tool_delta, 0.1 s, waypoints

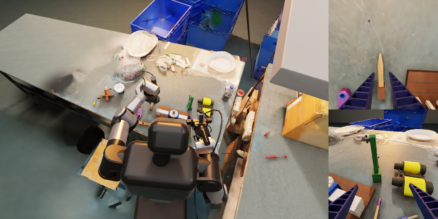R 244 1111 587, -7 30 95, 100 -2 8, 103. L -77 1195 723, 4 98 20, 98 0 -21, 31. Camera 1221, 1 87 49, 100 -1 0

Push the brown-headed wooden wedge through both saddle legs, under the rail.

L500499508500500500499
